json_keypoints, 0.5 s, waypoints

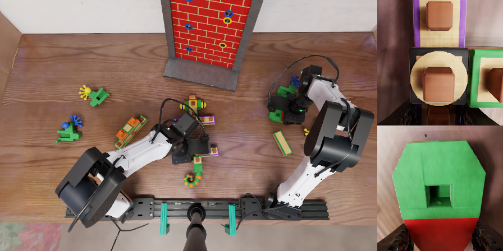R 340 -355 17, -1 0 -100, 97 -24 -1, 46. L 194 32 26, 2 -27 -96, -100 -7 0, 31. Camera 0 21 873, 34 1 -94, 0 -100 -1
{"right": {"points": [340.8, -355.5, 136.7, 308.0, -347.4, 16.9, 372.2, -363.5, 16.5]}, "left": {"points": [192.1, 63.8, 141.3, 168.8, 30.2, 25.6, 220.0, 33.7, 25.7]}}

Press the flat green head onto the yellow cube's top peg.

{"right": {"points": [335.6, -353.8, 179.8, 313.6, -342.6, 59.2, 367.1, -354.7, 60.8]}, "left": {"points": [191.4, 62.5, 138.8, 156.2, 30.6, 22.6, 229.6, 35.6, 22.4]}}
